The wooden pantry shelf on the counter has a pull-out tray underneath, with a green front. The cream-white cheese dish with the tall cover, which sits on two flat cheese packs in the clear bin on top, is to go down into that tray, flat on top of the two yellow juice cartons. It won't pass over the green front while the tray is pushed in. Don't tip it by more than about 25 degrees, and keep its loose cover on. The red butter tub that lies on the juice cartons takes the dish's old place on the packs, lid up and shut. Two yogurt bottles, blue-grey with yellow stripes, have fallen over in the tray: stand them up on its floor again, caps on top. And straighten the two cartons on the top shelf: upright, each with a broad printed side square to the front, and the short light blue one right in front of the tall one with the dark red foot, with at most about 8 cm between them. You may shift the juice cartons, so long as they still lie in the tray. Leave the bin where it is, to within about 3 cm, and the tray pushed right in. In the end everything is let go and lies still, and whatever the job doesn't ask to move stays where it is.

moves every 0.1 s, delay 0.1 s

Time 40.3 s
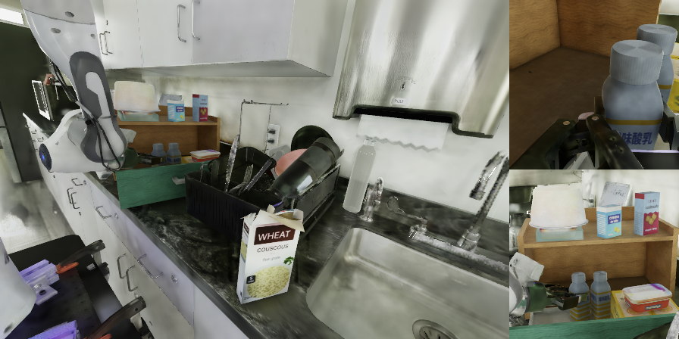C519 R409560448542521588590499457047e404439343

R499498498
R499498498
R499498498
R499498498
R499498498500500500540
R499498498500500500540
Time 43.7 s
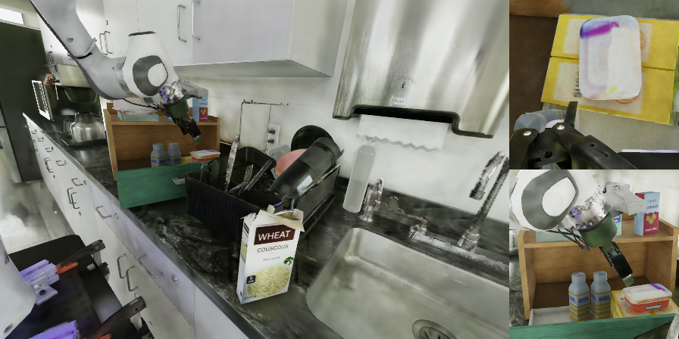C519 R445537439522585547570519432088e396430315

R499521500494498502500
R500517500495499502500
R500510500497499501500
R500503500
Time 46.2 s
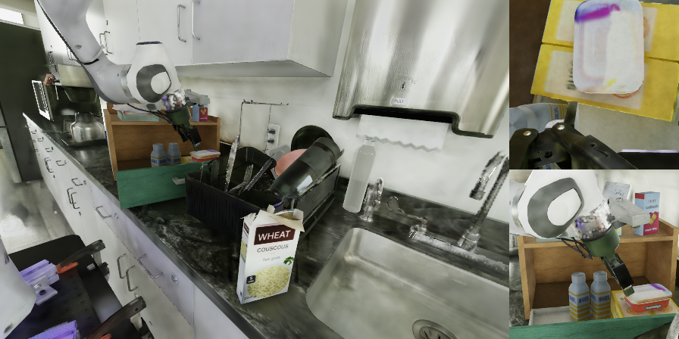C519 R445545439519588543572517433088e398430320

R509524532
R509522532
R508521532
R507520531
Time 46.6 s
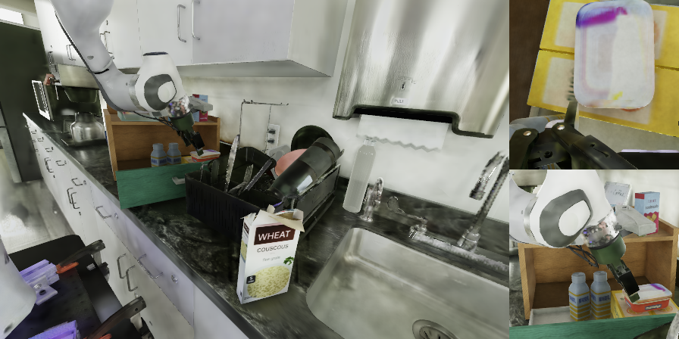C519 R447550444519588543572517433088e401432327

R507520531
R507520530
R507520529
R509520527
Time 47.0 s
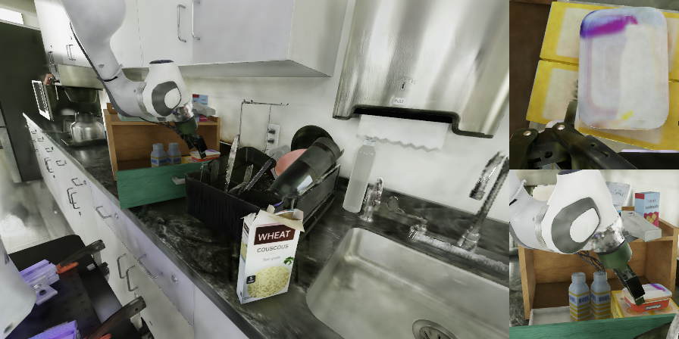C519 R448554448519588543572517433088e403434333

R511521525
R509517521
R508513517
R507509514
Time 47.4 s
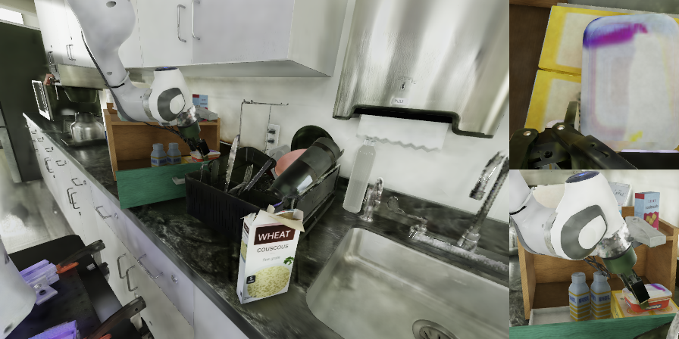C519 R449558452519588543572517433088e405437338

R506506512
R505505511
R505505510
R504506509
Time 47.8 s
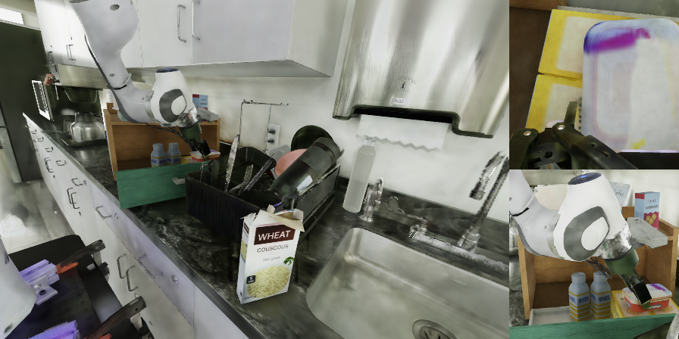C519 R450558453519588543572517433088e406437339

R502505507
R501504504
R499501502
hold
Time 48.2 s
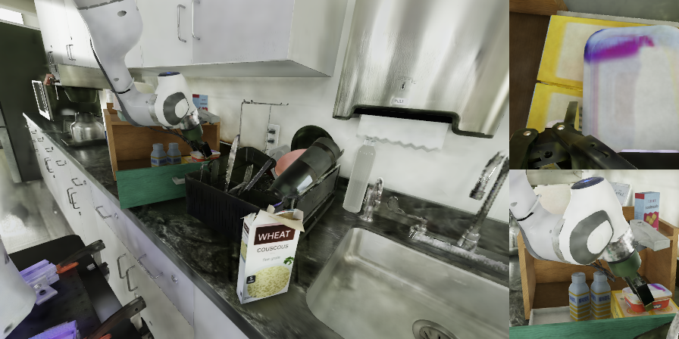C519 R451560456520588544572517433088e407439342

R499497499
R499497498
R499498498
R499498498
R499498498
R499498498
R499498498
R499498498
R499498498500500500460
R499498498499500500460
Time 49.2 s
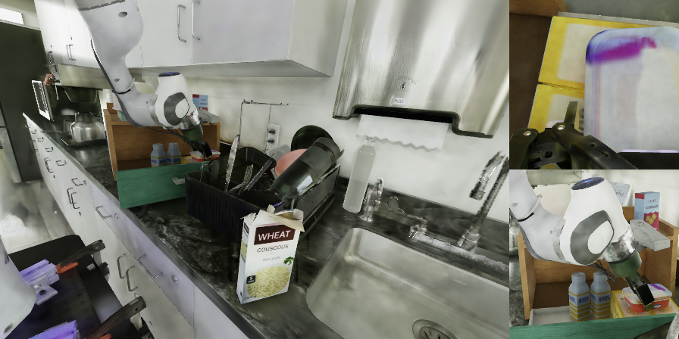C519 R451560456520588544572518433087e407439342

R499499497499500500460
R499500497499500500460
R499488493499500500460
R498477488499501500460
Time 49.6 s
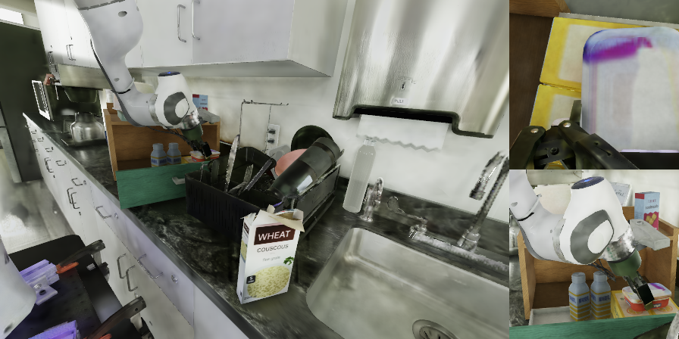C519 R451560456520588544572517433081e407439341

R484474473499503500490
R470474460500505500490
R455482446500506500490
R445489438500508501490
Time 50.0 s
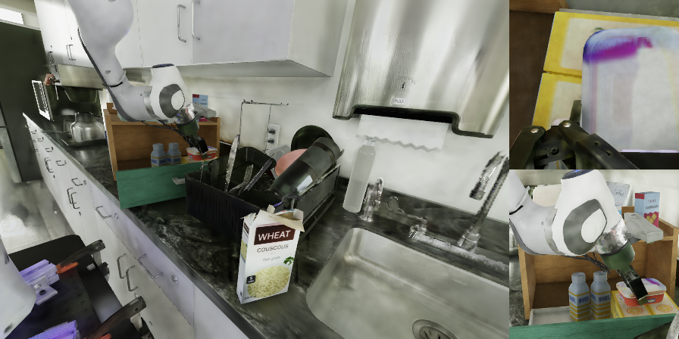C519 R447555451521588543570517431081e404435335

R441495435500509501490
R442496435501509501490
R445502440501508500490
R448507444501507500490
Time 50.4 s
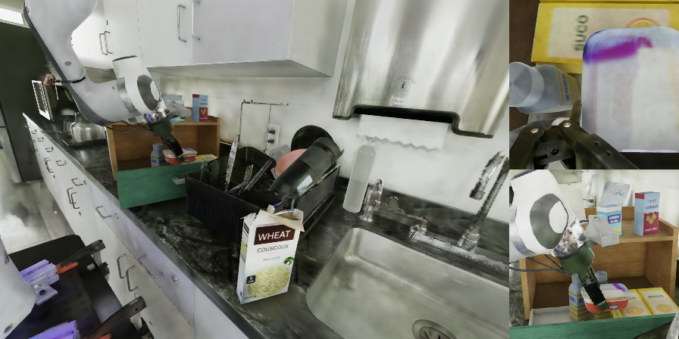C519 R430556433524588540565516426081e398431321

R453516451501506500490
R458522457502506500490
R465527465502505500490
R470530473502504500490
